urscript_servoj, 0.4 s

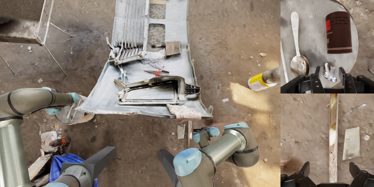R joints 23 31 69 -190 -90 -67, 275 -593 210, -1 0 -100, 0 100 0, 87. L joints 116 4 77 -174 -90 54, 481 662 403, 5 3 -100, 46 89 5, 44. Camera 286 -15 1715, 21 1 -98, 7 -100 0
servoj([0.3961, 0.5368, 1.2000, -3.3178, -1.5765, -1.1607]) # right
rq_move(2) # right
servoj([2.0206, 0.0670, 1.3354, -3.0317, -1.5760, 0.9475]) # left
rq_move(126) # left

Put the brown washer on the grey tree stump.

rq_move(0) # right
servoj([1.9663, -0.1414, 1.5186, -2.9898, -1.6047, 0.8063]) # left
rq_move(127) # left
